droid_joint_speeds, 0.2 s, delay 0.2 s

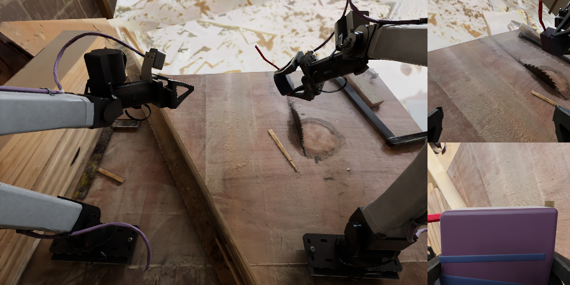R joints 1 103 78 -37 -41 37, 422 -182 186, 35 66 -66, -27 -61 -75, 70. L joints -12 80 37 23 36 -6, 365 123 216, 63 -73 -28, -66 -69 30, 89. Camera -82 -1 571, 59 4 -81, 5 -100 -2

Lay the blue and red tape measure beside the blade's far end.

[-0.07, 0.17, 0.24, -0.15, 0.38, -0.15, 0.67, -0.07, -0.01, 0.11, -0.28, -0.40, -0.13, 0.11]
